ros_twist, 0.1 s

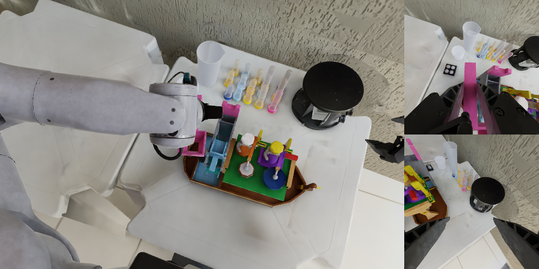R 498 -303 288, 45 42 -79, 81 -56 16, 82. L 398 135 278, 49 6 -87, 26 -96 8, 22. Camera 100 12 897, 37 13 -92, 34 -94 0

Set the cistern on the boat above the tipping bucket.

right_twist: {linear: {x: 0.000, y: 0.000, z: 0.000}, angular: {x: 0.00, y: 0.00, z: 0.00}}
right_gripper: {position: 0.082}
left_twist: {linear: {x: 0.004, y: -0.061, z: 0.016}, angular: {x: 0.00, y: 0.04, z: -0.16}}
left_gripper: {position: 0.000}
